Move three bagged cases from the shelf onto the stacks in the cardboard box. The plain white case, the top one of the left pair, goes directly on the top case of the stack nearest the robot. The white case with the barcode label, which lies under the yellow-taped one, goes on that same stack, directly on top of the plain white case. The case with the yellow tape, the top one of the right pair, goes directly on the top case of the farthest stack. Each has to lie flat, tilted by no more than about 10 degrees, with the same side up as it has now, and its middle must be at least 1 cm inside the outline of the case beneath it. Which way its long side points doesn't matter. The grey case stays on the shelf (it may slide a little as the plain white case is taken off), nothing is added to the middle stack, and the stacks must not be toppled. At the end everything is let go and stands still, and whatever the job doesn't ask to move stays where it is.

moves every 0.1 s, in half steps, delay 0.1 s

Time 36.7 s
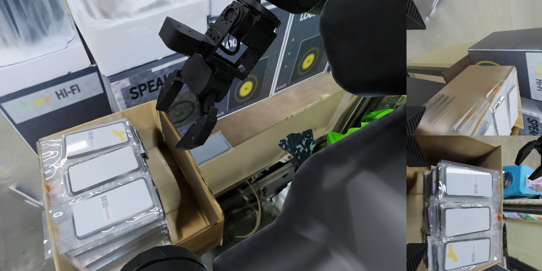C551 R478604330442577473458500591108e589562371 L397630260501557582600497501108e478603193

hold
hold
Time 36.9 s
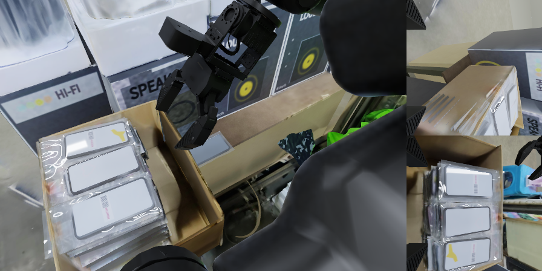C551 R478604330442577473458500591108e589562371 L397630260501557582600497501108e478603193

hold
hold
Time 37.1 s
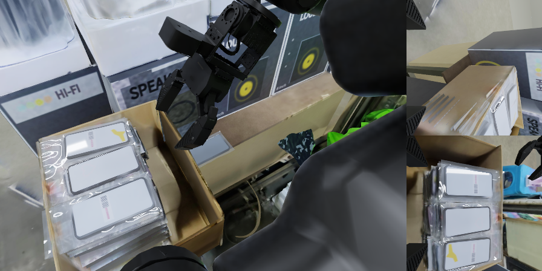C551 R478604330442577473458500591108e589562371 L397630260501557582600497501108e478603193

done
